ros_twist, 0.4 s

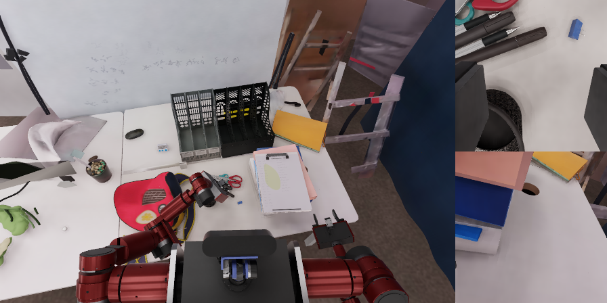R 291 -438 161, 94 0 -35, 11 -95 30, 78. L 432 44 148, 20 -35 -91, -81 -58 5, 46. Camera -82 33 1311, 54 -2 -84, -3 -100 1

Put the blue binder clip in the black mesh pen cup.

right_twist: {linear: {x: 0.000, y: 0.000, z: 0.000}, angular: {x: 0.00, y: 0.00, z: 0.00}}
right_gripper: {position: 0.078}
left_twist: {linear: {x: -0.013, y: -0.150, z: -0.142}, angular: {x: -0.17, y: -0.20, z: -0.57}}
left_gripper: {position: 0.046}
